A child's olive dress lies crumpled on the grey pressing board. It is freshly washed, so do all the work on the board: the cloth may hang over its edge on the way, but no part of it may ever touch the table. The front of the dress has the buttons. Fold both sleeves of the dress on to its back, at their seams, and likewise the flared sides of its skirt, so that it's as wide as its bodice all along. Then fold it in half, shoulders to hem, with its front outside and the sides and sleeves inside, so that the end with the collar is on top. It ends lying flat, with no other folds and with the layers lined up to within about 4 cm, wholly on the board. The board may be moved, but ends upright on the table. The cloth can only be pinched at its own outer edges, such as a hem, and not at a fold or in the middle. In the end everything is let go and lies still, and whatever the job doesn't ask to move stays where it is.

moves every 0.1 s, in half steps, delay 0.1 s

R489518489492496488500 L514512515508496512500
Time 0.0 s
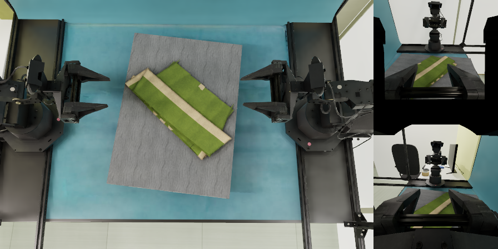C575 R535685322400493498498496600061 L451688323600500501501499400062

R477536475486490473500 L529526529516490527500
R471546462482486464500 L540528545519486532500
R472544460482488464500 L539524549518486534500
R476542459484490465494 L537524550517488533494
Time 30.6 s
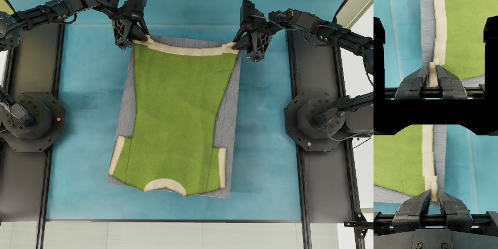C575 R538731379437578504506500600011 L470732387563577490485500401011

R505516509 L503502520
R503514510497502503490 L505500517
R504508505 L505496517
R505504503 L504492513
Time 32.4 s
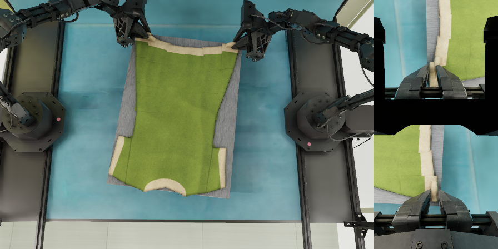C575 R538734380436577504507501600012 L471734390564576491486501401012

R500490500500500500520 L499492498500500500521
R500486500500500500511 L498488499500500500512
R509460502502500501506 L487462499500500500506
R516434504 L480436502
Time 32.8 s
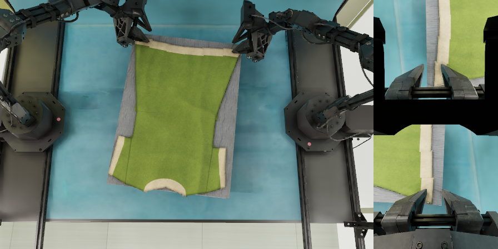C575 R539733379437578502507503600033 L470733389564576491486500401034

R512442505508494498500 L479440485504510499500
R504464505512486492500 L484460465506518500500
R496480499515476487500 L487474439506528500500
R492482494516470483500 L486480419505536503500
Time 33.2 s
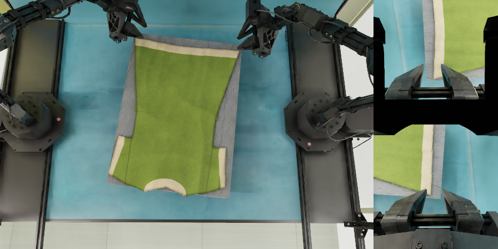C575 R542727379440580502501499600033 L467724386563576488478503402034

R490484494511476489500 L488488428503530503500
R491488496511476487500 L487492425503530503500
R491490496512472484500 L481494418504534505500
R491490496511476489500 L486496433503528503500
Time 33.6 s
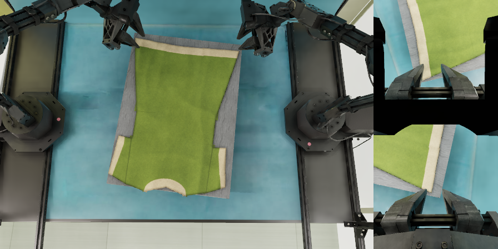C575 R542726378448586498485494599033 L465721374559578479460505408034

R490492494513474486500 L486496427501530504500
R491490496514472484500 L481498418504536505500
R490492494511476489500 L483498432501528504500
R491492496513474488500 L484500428501530504500
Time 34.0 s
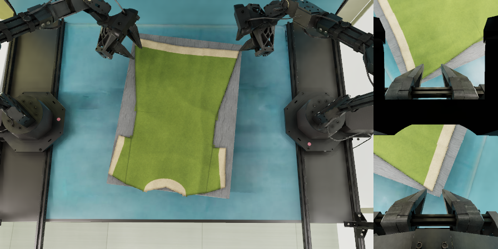C575 R542726376456590496471491595033 L463720363553579471445506417034

R491492498515472486500 L482502420504534505500
R489492497511476489500 L484502434503528503500
R490492494513474486500 L484504428501532504500
R491492496514470484500 L478506421502534506500
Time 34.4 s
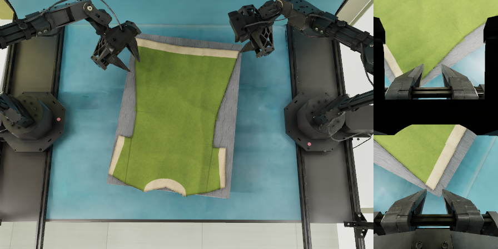C575 R542726376464593496459488591033 L462719354547581465433507426034

R490492494511476489500 L482506435502528506500
R491492496513474488500 L481506426502530506500
R491492498515470486500 L478510421504534505500
R489492497511476489500 L482510435502528506500
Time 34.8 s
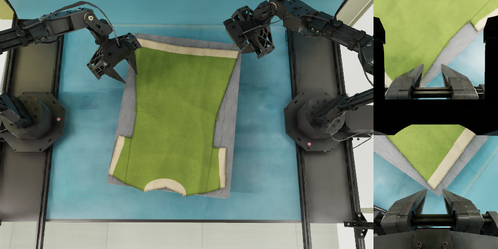C575 R542726375474597497444487582033 L459718342538583459420508441034

R488492495511474487500 L481510431502530506500
R491492496515472486500 L477512425502534506500
R491494496511476489500 L480512437502528506500
R489494497513474488500 L478514429502532506500
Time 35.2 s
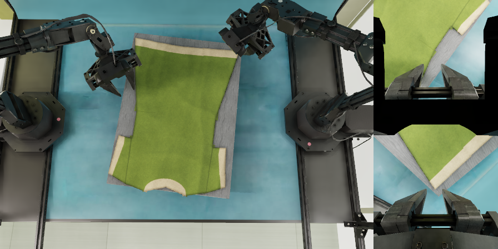C575 R542726373482598499433489574033 L457718332530584455411508454034

R491496496515470486500 L475518424504534505500
R489494497511476489500 L478516438504528505500
R488496495513474486500 L477516432502530506500
R491496496515470486500 L475520426502534508500
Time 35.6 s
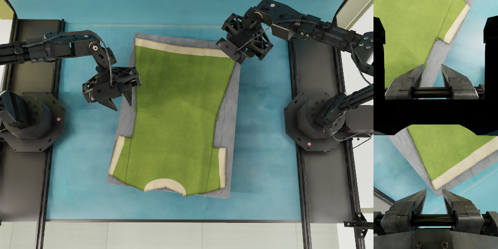C575 R542727373492600503422492562033 L455720320521586453404507472034

R489496497511476489500 L476518438502528506500
R489496497511474489500 L477522434504532505500
R491496498515470486500 L474526430504534507500
R489496497511476489500 L476524438502528508500
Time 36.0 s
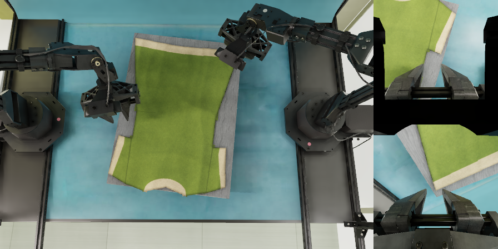C575 R542728372500600508413496549033 L452721309511587452401507490034

R488496495511476489500 L476526438502528508500
R491496496511476489500 L478528442504528507500
R489496497513474488500 L478530442504528507500
R489494499510482493500 L482524459502520506500
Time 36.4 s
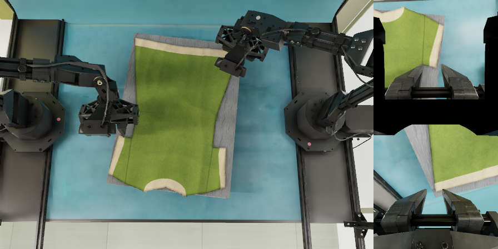C575 R541729370506599514407501538033 L450723298501588452400505506034

R490492501505490496500 L487522468502516506500
R490492503504494499500 L488520472502516506500
R491492505 L487520468504516505500
R490492503 L490516472503514503500
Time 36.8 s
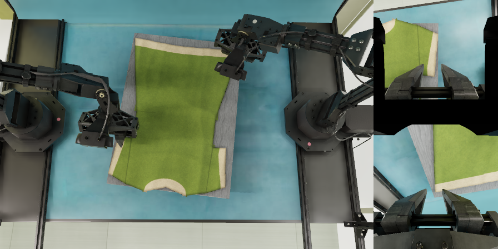C575 R541729370508599515406502535033 L448726294496588453401503514034

R490490503 L494514477501512504500
R492492502 L494512479501510504500
R496496501 L494512479501510504500
L494510479501510502500
